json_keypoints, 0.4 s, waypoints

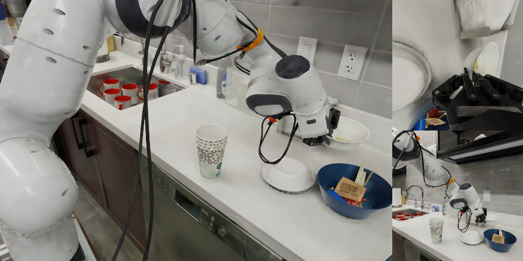R 763 -111 90, 64 -6 -76, 76 -10 65, 12. Camera 13 -455 539, 52 69 -50, 80 -60 0
{"arm": {"points": [685.9, -104.0, 181.8, 750.7, -109.7, 79.8, 775.2, -112.8, 100.6]}}

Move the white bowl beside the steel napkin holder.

{"arm": {"points": [701.6, -108.1, 145.3, 766.8, -119.6, 43.9, 790.7, -123.8, 64.8]}}
